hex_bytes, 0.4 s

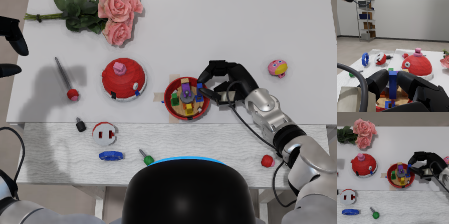R 24 757 341, -99 -1 -14, -14 -3 99, 10, tips -7 69 124, -11 87 122, -48 36 55. L -276 536 298, 60 80 -4, 38 -25 89, 18, tips 17 72 123, 17 95 127, 51 47 52. Camera 845, -6 93 35, 100 6 0

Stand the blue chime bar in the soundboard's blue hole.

7C08007F7800800800FFF800800800800800800800800800800800800800800800C2C800800800800800800800800800
